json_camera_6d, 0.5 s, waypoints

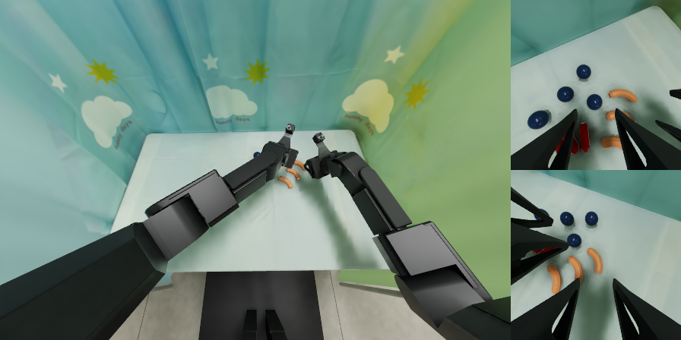R 211 -21 647, -25 -4 97, 90 -38 22, 48. L 112 -56 672, 31 -4 95, 89 38 -27, 55. Base. Camera 629, 0 -50 -87
{"right": {"position": [0.211, -0.021, 0.647], "rotation": [-0.354, -0.926, -0.131, 0.900, -0.375, 0.220], "gripper": 0.048}, "left": {"position": [0.112, -0.056, 0.672], "rotation": [0.346, -0.926, -0.152, 0.886, 0.376, -0.273], "gripper": 0.055}, "base": [0.000, 0.000, 0.000]}

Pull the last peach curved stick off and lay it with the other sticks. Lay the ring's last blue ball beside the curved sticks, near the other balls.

{"right": {"position": [0.211, -0.021, 0.646], "rotation": [-0.353, -0.926, -0.131, 0.901, -0.375, 0.220], "gripper": 0.050}, "left": {"position": [0.114, -0.054, 0.663], "rotation": [0.330, -0.933, -0.144, 0.895, 0.358, -0.266], "gripper": 0.050}, "base": [0.000, 0.000, 0.000]}
